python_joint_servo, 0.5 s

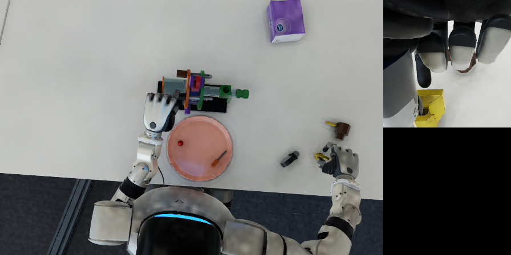R joints 20 -70 6 33 -13 -22 -3, 208 -383 35, 8 25 -97, -96 28 -1, 21, tips -11 -80 124, -12 -114 123, -1 -82 78, 13 -84 74, 29 -88 66. L joints 12 9 -25 -24 78 20 6, 301 48 129, 64 -58 -50, 66 8 75, 18, tips 22 75 131, 19 106 131, 20 80 83, 32 82 74, 44 86 63. Camera 132 -11 899, 12 2 -99, 13 -99 0
right.servo_j([0.344, -1.222, 0.112, 0.569, -0.223, -0.389, -0.044])
right.gripper.move(0.021)
right.move_thumb(-0.011, -0.080, 0.124)
right.move_index(-0.012, -0.114, 0.123)
right.move_middle(-0.001, -0.082, 0.078)
right.move_ring(0.013, -0.084, 0.074)
right.move_little(0.029, -0.088, 0.066)
left.servo_j([0.211, 0.161, -0.444, -0.419, 1.364, 0.340, 0.105])
left.gripper.move(0.018)
left.move_thumb(0.022, 0.075, 0.131)
left.move_index(0.019, 0.106, 0.131)
left.move_middle(0.020, 0.080, 0.083)
left.move_ring(0.032, 0.082, 0.074)
left.move_little(0.044, 0.086, 0.063)

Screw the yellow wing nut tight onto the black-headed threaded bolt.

right.servo_j([0.343, -1.210, 0.122, 0.572, -0.228, -0.388, -0.052])
right.gripper.move(0.000)
right.move_thumb(-0.008, -0.088, 0.120)
right.move_index(-0.011, -0.107, 0.120)
right.move_ring(0.013, -0.084, 0.073)
left.gripper.move(0.000)
left.move_thumb(0.021, 0.075, 0.132)
left.move_middle(0.020, 0.080, 0.082)
